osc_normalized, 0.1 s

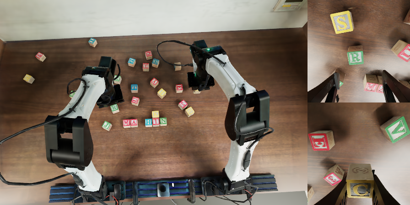R 398 -170 87, -2 0 -100, 1 -100 0, 29. L 347 195 89, 1 0 -100, 27 -96 0, 59. Camera 22 31 908, 36 -1 -93, -4 -100 -1

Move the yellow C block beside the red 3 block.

[-0.001, 0.002, -0.030, 0.000, 0.000, 0.000, 0.73, -0.004, 0.001, -0.024, 0.000, 0.008, 0.013, -0.19]
